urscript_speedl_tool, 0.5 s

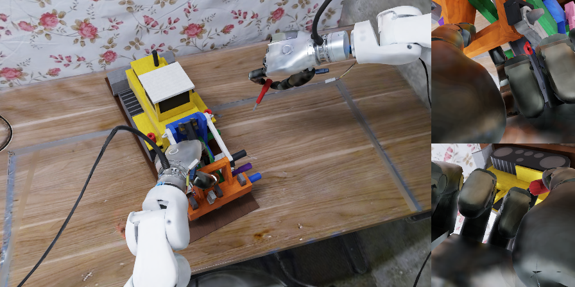R 119 617 583, -28 96 7, 92 29 -26, 12, tips 54 -143 238, 54 -165 238, 48 -134 149, 70 -130 139, 78 -143 115. L -11 717 419, 43 86 27, -48 -4 88, 18, tips -23 143 236, -24 169 236, -7 147 143, 14 148 139, 24 161 123. Camera 893, 0 83 56, 100 0 0

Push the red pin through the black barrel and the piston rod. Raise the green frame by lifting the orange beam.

speedl(in_tool([-0.002, -0.090, 0.039, -0.20, 0.27, -0.62]), a=5) # right
rq_move(255) # right
set_thumb([0.000, 0.000, 0.000]) # right
set_index([0.000, 0.000, 0.000]) # right
set_middle([0.000, 0.000, 0.000]) # right
set_ring([0.000, 0.000, 0.000]) # right
set_little([0.000, 0.000, 0.000]) # right
speedl(in_tool([-0.001, -0.001, -0.001, 0.00, 0.00, 0.00]), a=5) # left
rq_move(255) # left
set_thumb([0.000, 0.000, 0.000]) # left
set_index([0.000, 0.000, 0.000]) # left
set_middle([0.000, 0.000, 0.000]) # left
set_ring([0.000, 0.000, 0.000]) # left
set_little([0.000, 0.000, 0.000]) # left
